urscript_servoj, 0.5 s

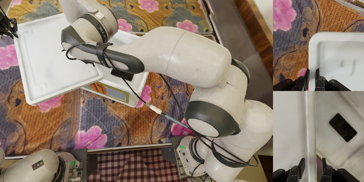R joints 43 28 6 -75 -3 102 29, 475 126 331, 0 -1 -100, 32 -95 0, 40. L joints 26 32 -16 -72 9 103 -9, 689 570 319, 0 0 -100, 32 -95 0, 16. Camera 67 12 925, 36 -11 -93, -12 -99 7
servoj([0.7440, 0.4848, 0.1028, -1.3167, -0.0476, 1.7872, 0.5147]) # right
rq_move(141) # right
servoj([0.4560, 0.5516, -0.2772, -1.2594, 0.1512, 1.7891, -0.1524]) # left
rq_move(210) # left

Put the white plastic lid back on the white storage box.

servoj([0.7427, 0.4826, 0.1029, -1.3546, -0.0468, 1.8252, 0.5145]) # right
rq_move(255) # left
